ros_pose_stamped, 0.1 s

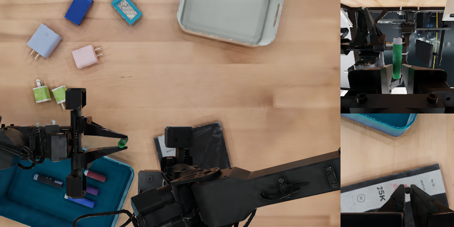R -142 -5 83, 0 29 -96, 100 -2 -1, 6. L -74 77 168, -1 -100 -3, 100 -1 0, 14. Camera 4 -3 858, -4 -1 -100, -1 -100 1
right_pose: {position: {x: -0.1421, y: -0.0051, z: 0.0832}, orientation: {x: -0.706, y: -0.693, z: -0.099, w: 0.105}}
right_gripper: {position: 0.0062}
left_pose: {position: {x: -0.0740, y: 0.0773, z: 0.1684}, orientation: {x: 0.511, y: 0.503, z: -0.495, w: 0.491}}
left_gripper: {position: 0.0144}

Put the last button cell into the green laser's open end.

right_pose: {position: {x: -0.1142, y: 0.0097, z: 0.1267}, orientation: {x: -0.701, y: -0.689, z: -0.127, w: 0.133}}
right_gripper: {position: 0.0000}
left_pose: {position: {x: -0.0740, y: 0.0774, z: 0.1682}, orientation: {x: 0.511, y: 0.503, z: -0.495, w: 0.491}}
left_gripper: {position: 0.0000}
